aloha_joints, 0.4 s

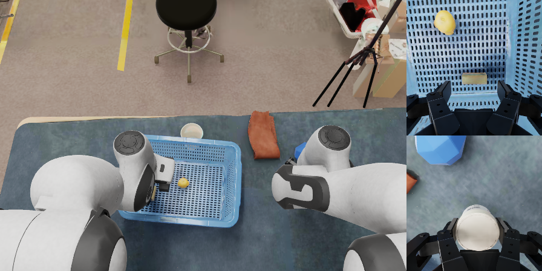R joints -3 0 3 -158 0 158 0, 390 -251 89, 0 0 -100, -70 -71 0, 50. L joints 0 5 -7 -157 1 162 44, 388 199 65, 0 -1 -100, -99 13 0, 65. Camera 42 30 1137, 44 1 -90, 0 -100 -1
[0.003, 0.081, -0.127, -2.748, 0.021, 2.827, 0.775, 0.76, -0.048, -0.003, 0.044, -2.760, -0.005, 2.756, -0.006, 0.59]

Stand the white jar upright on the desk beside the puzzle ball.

[0.003, 0.081, -0.127, -2.748, 0.021, 2.827, 0.775, 0.76, -0.055, 0.046, 0.035, -2.750, -0.013, 2.796, -0.019, 0.12]
